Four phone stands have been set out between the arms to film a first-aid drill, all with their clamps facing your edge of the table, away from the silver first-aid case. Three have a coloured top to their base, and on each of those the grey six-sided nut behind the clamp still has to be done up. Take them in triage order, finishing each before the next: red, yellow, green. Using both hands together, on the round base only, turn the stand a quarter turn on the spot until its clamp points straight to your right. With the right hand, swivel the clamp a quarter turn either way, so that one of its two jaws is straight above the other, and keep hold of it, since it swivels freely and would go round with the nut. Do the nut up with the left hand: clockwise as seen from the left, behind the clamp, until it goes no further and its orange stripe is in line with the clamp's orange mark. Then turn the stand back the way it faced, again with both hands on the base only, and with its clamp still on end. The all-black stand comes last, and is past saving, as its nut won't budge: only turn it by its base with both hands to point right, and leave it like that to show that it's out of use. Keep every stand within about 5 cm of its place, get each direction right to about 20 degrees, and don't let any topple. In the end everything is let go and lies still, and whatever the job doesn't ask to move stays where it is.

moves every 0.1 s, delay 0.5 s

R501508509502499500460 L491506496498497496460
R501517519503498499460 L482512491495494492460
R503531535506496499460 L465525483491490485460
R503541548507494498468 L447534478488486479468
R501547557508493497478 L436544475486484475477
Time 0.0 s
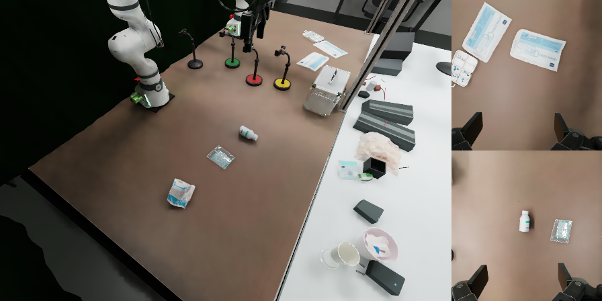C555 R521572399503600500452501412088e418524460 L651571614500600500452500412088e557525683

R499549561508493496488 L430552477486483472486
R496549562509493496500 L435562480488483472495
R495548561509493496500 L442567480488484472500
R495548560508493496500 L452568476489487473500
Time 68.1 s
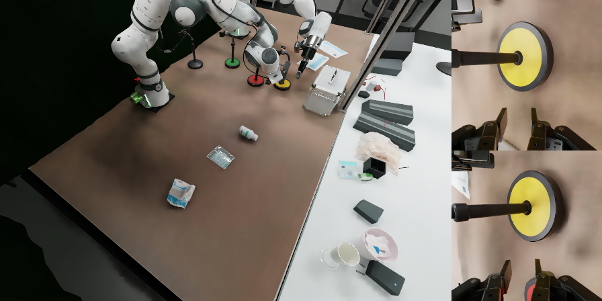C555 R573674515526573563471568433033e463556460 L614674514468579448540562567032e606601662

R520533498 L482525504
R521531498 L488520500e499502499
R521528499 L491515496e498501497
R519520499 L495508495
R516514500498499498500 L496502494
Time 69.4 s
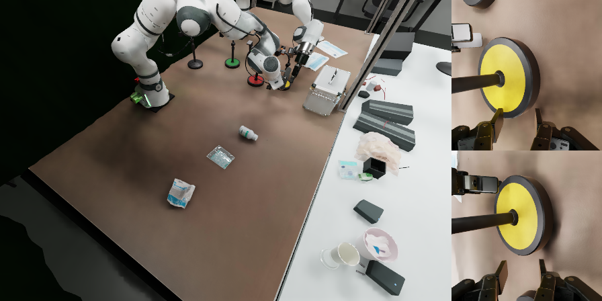C555 R577682515526572564470569434043e468564459 L608684516467579449539561569042e607601662

hold
hold
R498499500
R498499500
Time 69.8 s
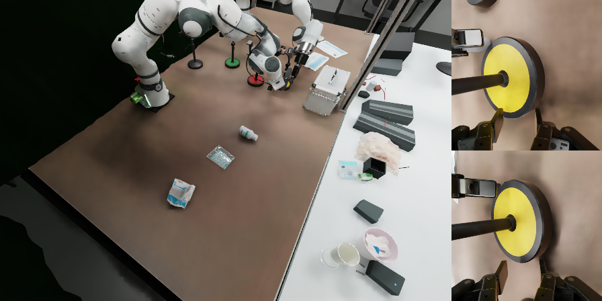C555 R579684515526573563472568433043e469566461 L607684515468579447540562568042e606601662

R498499500
R498499500
R498499500
R498499500
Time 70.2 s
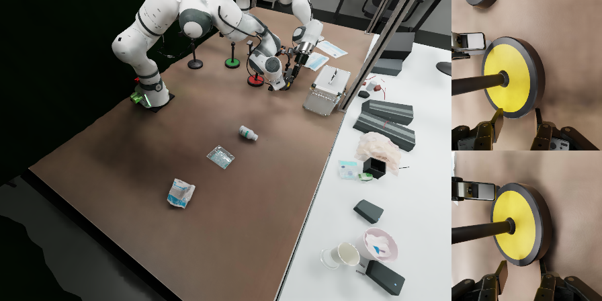C555 R579685515527573563472568433043e469567461 L607684515468578447540562567042e606601662

R498499500
R498499500
R498499500
R498499500
R498499500
R498499500
R498499500
R498499500501500500490 L499501500500500500490
R498499500501500500490 L499501500500500500490
R499499500501500500492 L499501500500500500493
R500498500
R500497500
R500497500
R500498500
hold
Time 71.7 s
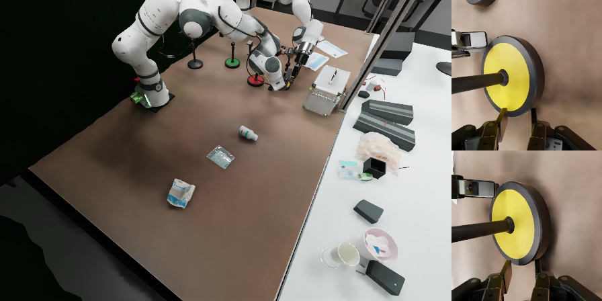C555 R579685515526573563471568433033e469566461 L607684515468578447540562567032e606601662

hold
hold
R504498502 L495500499
R509498503 L490500497
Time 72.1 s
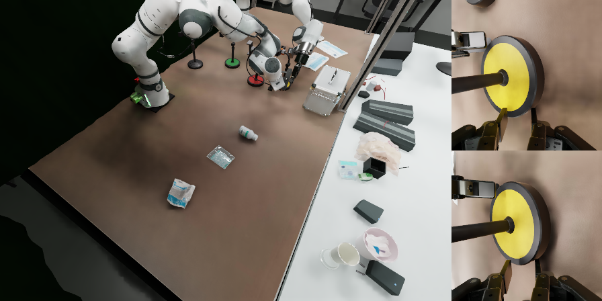C555 R579685515527573563471569433033e469566460 L607684515468578447540562567032e606601662

R513495504 L486499496
R517493505 L482498494
R518493503 L482498497
R519493501 L481497499e498488497
R521493497 L481496504e500485501
R523494494 L480495508
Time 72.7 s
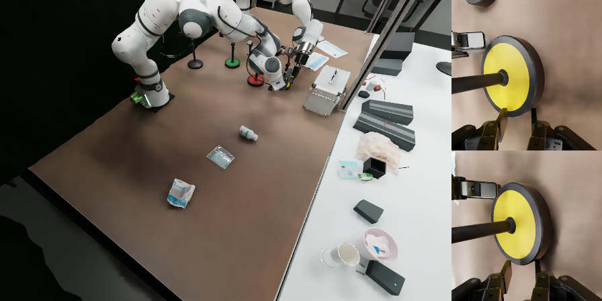C555 R579684515527573563471569433033e469566460 L607684515468578447540562567032e606601662

R525495492 L477494511
R527495492500501499500 L476494514502500503500
R529497493 L473493514502499504500
R530499496 L471493514501499504500
R531501499 L469493512501499503500
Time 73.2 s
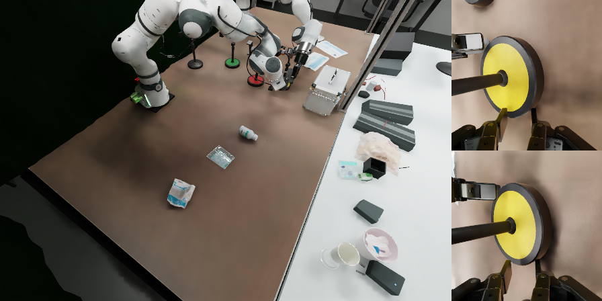C555 R579684514526573563471568433033e469566460 L607684515469578446541562567032e606600662

R531503502501501500500 L468493510501499503500
R532504504 L467493508501499503500
R532506506 L465494507500499503500
R532507508 L465494505500499503500
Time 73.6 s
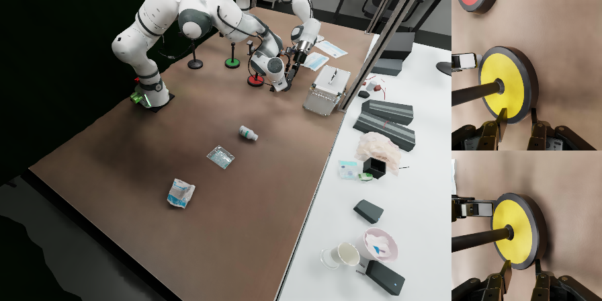C555 R582683510527574562471568433033e469567459 L606684518469579447542561567032e607597664

R532507510 L465494504
R531508512 L465494503
R529509514 L466494502
R528510515 L466494499
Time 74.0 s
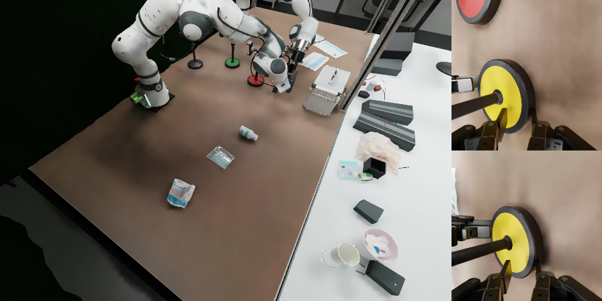C555 R585683506527574562470568433033e470569459 L602683521469580448542561568033e608594666

R528511516 L465494497
R527512519502500501500 L465495494
R526514521 L467495491
R522515524 L470495489
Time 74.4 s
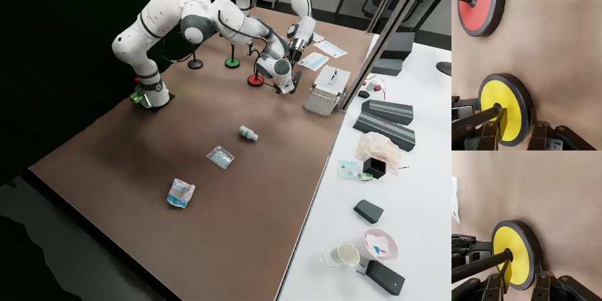C555 R590682504528574561470568433033e471572459 L598683524469580448541560568033e608591667

R519516526 L475495487497498500500
R514516527 L480496486497498500500
R510517527501498502500 L485496486497498499500
R505517526501498503500 L490496486498498499500
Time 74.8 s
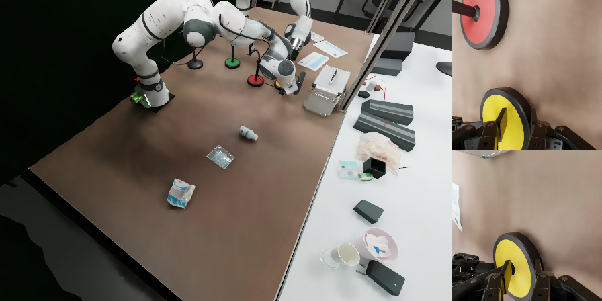C555 R595682502529573561470568433033e473576460 L593683526468580449540560569033e608589668

R502516525501498503500 L494495487498498499500
R499516525501498504500 L497495488498498498500
R498516524501498504500 L499495488498498498500
R498516524501497504500 L499495488498497498500
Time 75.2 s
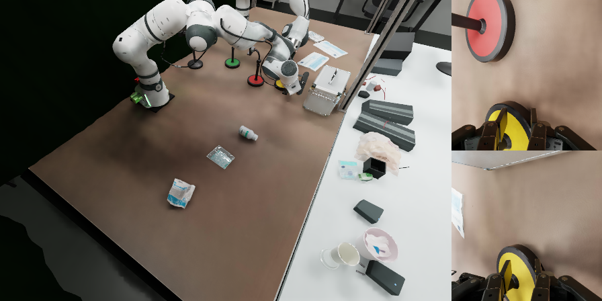C555 R601682502531573561470568434033e475580461 L587683525466579449540561569032e608589667

R498516524501497504500 L500495488498497498500
R497516524501497504500 L500495488498498498500
R497516524501497504500 L500495488497498498500
R496516524501497504500 L501495489497498498500
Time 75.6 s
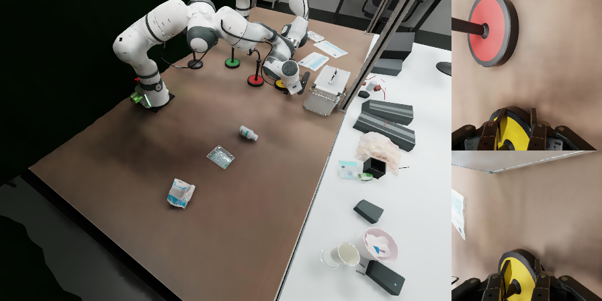C555 R602682502532573561470569434033e475581462 L585683525466579449540561568032e607589666

R496516524501497504500 L501495489497498498500
R497512518501497504500 L500496492497498498500
R498509512501497504500 L500497495497498498500
R500505504501497504500 L499499499497498498500
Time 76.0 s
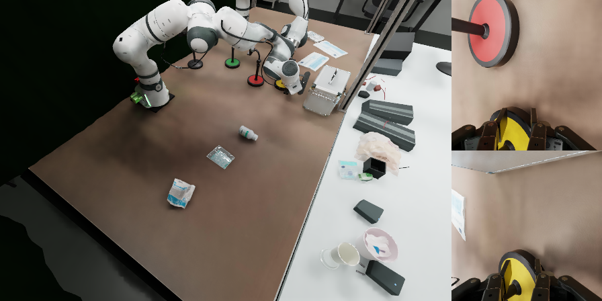C555 R602682503532573561470569434033e475582462 L585683525466579449540561569032e607588666

R501501496501497504500 L498500504498498498500
R504497492501498503500 L496495509
R508495487500498503500 L494490514
R505498486501498502500 L496484515503495503500
R502501487503498501500 L501482515506492507500
R499503488506497500500 L506476515510487514500
R496502488509497498500 L508472515514484519500
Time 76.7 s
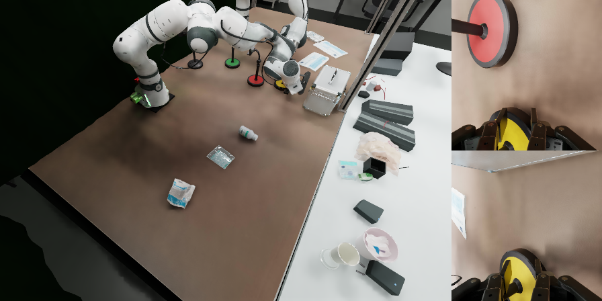C555 R602681502531572562470569434033e475582461 L584684525467578448540562568032e607588666

R495499489512496496500 L509469515517482523500
R494497489513496495500 L509467514518481524500
R492495489514495495500 L511466511519481525500
R492493490514495495500 L511466508519481525500
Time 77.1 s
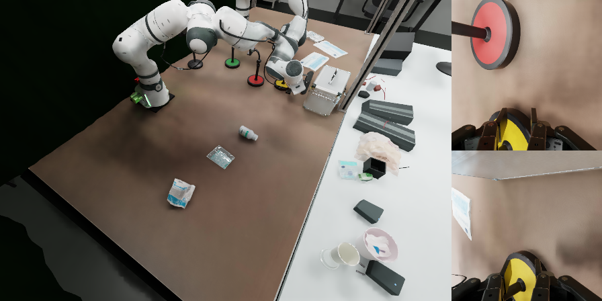C555 R603678499530571563470570435033e475582459 L584682527466578447534562570032e608587668

R491490491514496495500 L512465505520481526500
R491488491514496495500 L512465504520481526500
R490486492514496495500 L512465502520481526500
R490485491513496495500 L513465500520481526500
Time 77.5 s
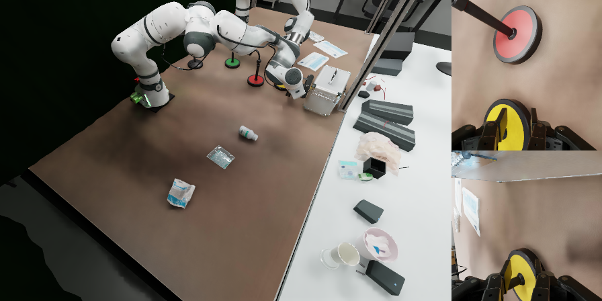C555 R602676494531564570474577442033e474582454 L588675530458577451508556582032e609585673

R490484491513496495500 L512465498520481526500
R489482490514496495500 L512465496520481526500
R489481490514496495500 L511466493520482526500
R489480489514496495500 L509467491520482527500
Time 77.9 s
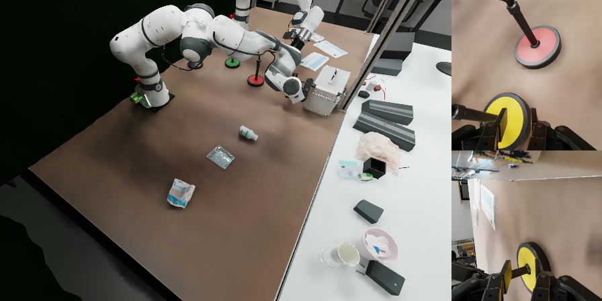C555 R599671490531553578479584451033e472582447 L592667532448573455479540589032e609584674

R490479490514497495500 L508467488520483527500
R491478491514497495500 L508469486520483528500
R491478492514497495500 L506471483520483528500
R491477493514497495500 L506474481521482528500
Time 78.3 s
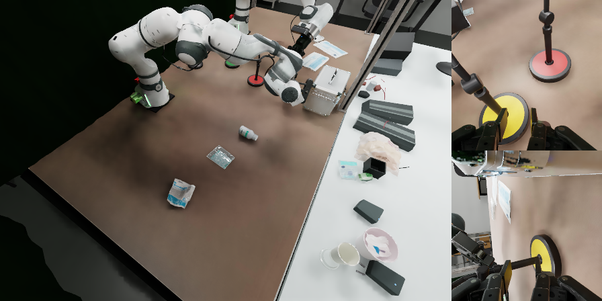C555 R596664487531543585484590461033e469582441 L596658531439566456454516587032e609583673

R492477495514497495500 L503477478521482528500
R492477496515497495500 L502478476520482529500
R493477499515497494500 L499479473520483529500
R494477501514497494500 L497480472520483529500
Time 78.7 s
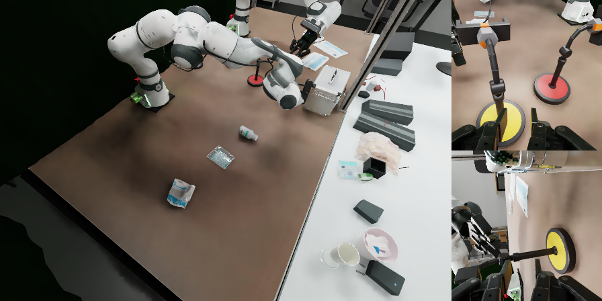C555 R593656484530531590488595472033e467582436 L599649528432558455439487578032e608583670

R496480503513497495500 L496483473519485526500
R497482504512498495500 L494485475517486524500
R499487504510498496500 L496489480513489519500
R500492502508499497500 L497492484511491516500
